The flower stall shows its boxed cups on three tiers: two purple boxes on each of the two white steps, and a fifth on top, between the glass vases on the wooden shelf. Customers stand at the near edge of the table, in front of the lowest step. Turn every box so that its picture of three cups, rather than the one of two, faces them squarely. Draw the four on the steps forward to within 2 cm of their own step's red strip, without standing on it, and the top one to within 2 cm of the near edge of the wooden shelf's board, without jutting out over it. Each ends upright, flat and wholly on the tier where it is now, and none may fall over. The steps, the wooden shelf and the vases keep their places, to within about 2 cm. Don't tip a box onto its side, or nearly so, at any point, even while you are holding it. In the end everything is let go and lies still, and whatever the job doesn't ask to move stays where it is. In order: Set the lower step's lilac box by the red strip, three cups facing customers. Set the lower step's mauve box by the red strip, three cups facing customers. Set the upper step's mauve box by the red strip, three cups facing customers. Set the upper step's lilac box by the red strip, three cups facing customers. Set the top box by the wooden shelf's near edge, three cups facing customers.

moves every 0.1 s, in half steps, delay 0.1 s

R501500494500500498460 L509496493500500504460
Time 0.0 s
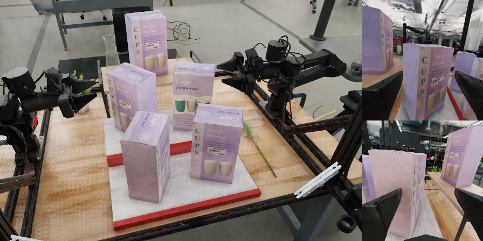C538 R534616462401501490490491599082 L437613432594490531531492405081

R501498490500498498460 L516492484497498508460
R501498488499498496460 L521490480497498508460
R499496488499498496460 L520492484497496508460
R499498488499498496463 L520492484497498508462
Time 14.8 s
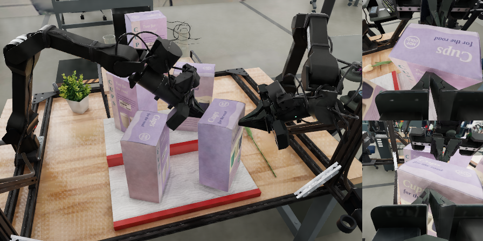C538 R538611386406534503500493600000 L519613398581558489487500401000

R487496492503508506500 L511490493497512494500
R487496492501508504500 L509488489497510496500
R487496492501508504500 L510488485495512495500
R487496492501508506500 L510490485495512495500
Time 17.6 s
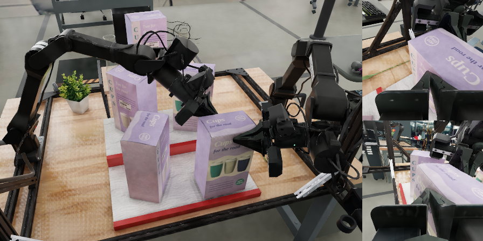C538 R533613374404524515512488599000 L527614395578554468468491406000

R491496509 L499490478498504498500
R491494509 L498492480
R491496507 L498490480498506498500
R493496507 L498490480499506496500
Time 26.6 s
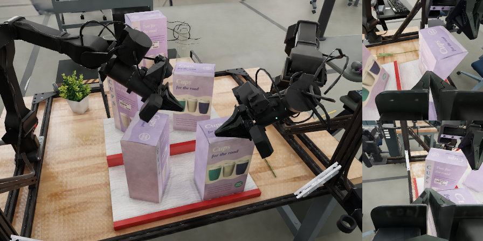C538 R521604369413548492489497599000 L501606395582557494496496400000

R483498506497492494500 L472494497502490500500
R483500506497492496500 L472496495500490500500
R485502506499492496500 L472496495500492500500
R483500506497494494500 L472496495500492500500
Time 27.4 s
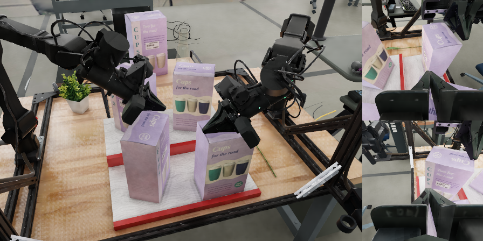C538 R514605372419555482480503598000 L490604393582557504507497400000

R485502508499494496500 L472498495500490500500
R485504506499492496500 L472500495500492500500
R485504506499492494500 L472498497500492500500
R485502506499494494500 L472498497500490500500
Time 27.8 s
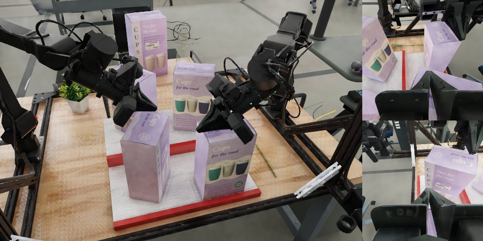C538 R511605373422558478476505597000 L485604392582557509513498401000

R485502506499494494500 L472498497500490500500
R483504508499494494500 L472500497500492500500
R483504508499492494500 L472502497502492500500
R485502506499492494500 L472502497500490500500
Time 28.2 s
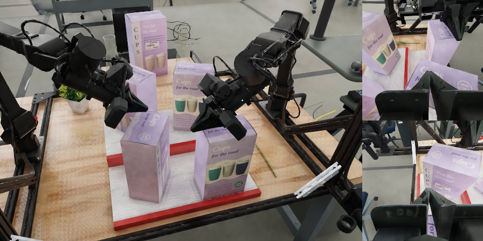C538 R508606375425561474472506596000 L479603391581557515519499402000

R485504506499492494500 L472500497500490500500
R485504506499494494500 L472502495500490500500
R485504508499494494500 L472504497502490498500
R491502505500496496500 L482502498
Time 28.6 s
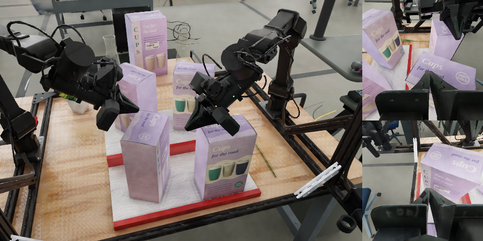C538 R504607376429564470468509594000 L474604390580556521526499403000

R492502503500496496500 L486504498500496500500
R489502505500494496500 L482504496500494500500
R487502504499496496500 L482504496500494500500
R489504505499496496500 L484504496500494500500
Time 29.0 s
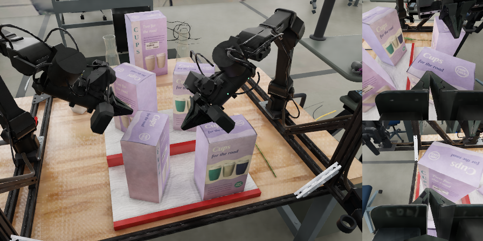C538 R502608378432566468465509593000 L470604389579556524529499404000

R489502505500496496500 L486506496500494500500
R489502505500496496500 L486508496500494500500
R491502505500496496500 L490506499
R493504505 L492506497500496500500
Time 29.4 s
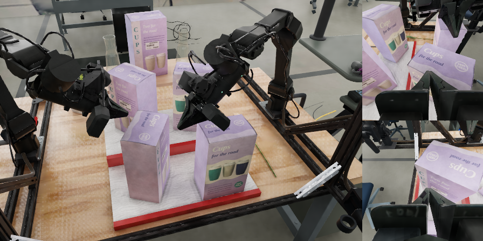C538 R500608379435568467464511593000 L468606389579556527532500405000

R494500503500498496500 L492506497500496500500
R494500501 L492506497500494500500
R492502503500496498500 L494506497
R494504501498496498500 L494506497500496498500
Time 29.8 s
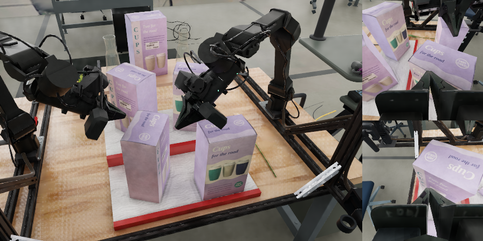C538 R499609379437570466463511592000 L466607388578556529535500406000

R496502501 L494506499
R496502501500498496500 L494506499498496500500
R496502503 L497506496
R494502503500498498500 L496506498500496500500
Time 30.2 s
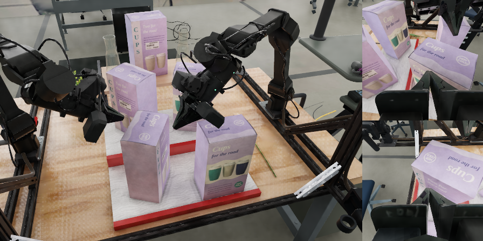C538 R498609380439571465461512591000 L465608388577556530537499407000

R494504503500496496500 L496508498
R496502501 L494508497500494498500
R496500503 L494508497
L498504500
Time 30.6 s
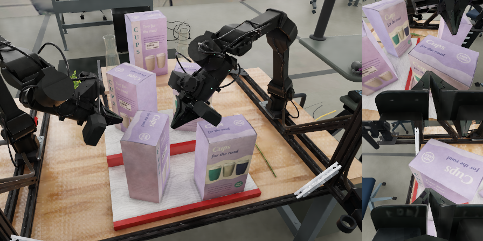C538 R497609381441572464460512591000 L464609387577555533540499408000

hold
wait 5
R498512498 L500510496500496498500
R494524501 L502522496502494496500
R492532503 L504528497504492497500
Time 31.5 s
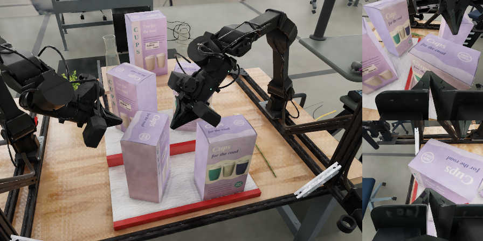C538 R496611381440572464460512591000 L465611386577554535542500409000

R490528503 L508528497504492497500
R488522501 L512524498502494496500
R484520502 L516520498
R490514503 L512512499
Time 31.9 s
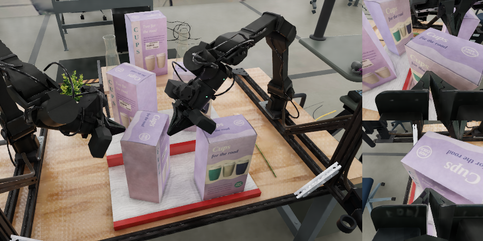C538 R494616381440572464460512591000 L467616386577551539545500411000

R487504504 L510504497
R485500508500502500500 L510500497
R487500506 L508500497
R491498507502504502500 L506498499498498500500
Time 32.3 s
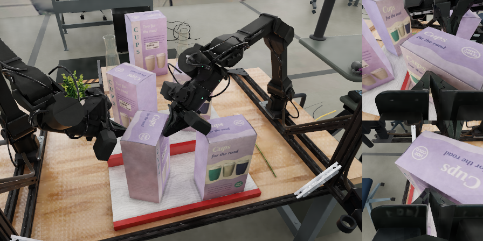C538 R492617382441572464460513591000 L469617386577551539545501411000

R487498510501506504500 L506498499
R484498512501506504500 L506498497
R486498512 L504496497
R484496514502506502500 L504496497498502498500
